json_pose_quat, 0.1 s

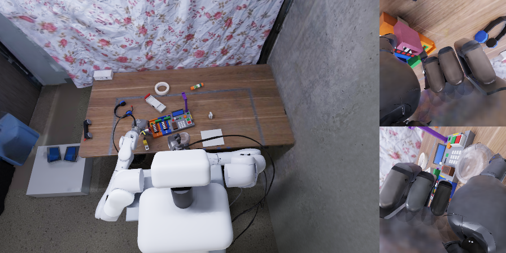R 354 19 121, 72 -48 -50, -56 -83 -3, 92, tips -57 -104 236, -62 -212 242, -20 -140 138, -1 -142 133, 16 -149 128. L 446 234 77, 0 -1 -100, 95 30 0, 36, tips -86 139 213, -88 192 219, -43 152 124, -25 150 119, -8 162 112. Camera -192 -21 1305, 47 -1 -88, -6 -100 -1
{"right": {"position": [0.354, 0.019, 0.121], "rotation": [0.135, 0.825, -0.263, 0.482], "gripper": 0.092, "thumb": [-0.057, -0.104, 0.236], "index": [-0.062, -0.212, 0.242], "middle": [-0.020, -0.140, 0.138], "ring": [-0.001, -0.142, 0.133], "little": [0.016, -0.149, 0.128]}, "left": {"position": [0.446, 0.234, 0.077], "rotation": [0.004, 0.591, 0.806, -0.002], "gripper": 0.036, "thumb": [-0.086, 0.139, 0.213], "index": [-0.088, 0.192, 0.219], "middle": [-0.043, 0.152, 0.124], "ring": [-0.025, 0.150, 0.119], "little": [-0.008, 0.162, 0.112]}}

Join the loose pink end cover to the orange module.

{"right": {"gripper": 0.094, "index": [-0.061, -0.212, 0.242]}, "left": {"position": [0.446, 0.234, 0.076], "rotation": [0.005, 0.591, 0.806, -0.001], "gripper": 0.000, "little": [-0.008, 0.162, 0.111]}}
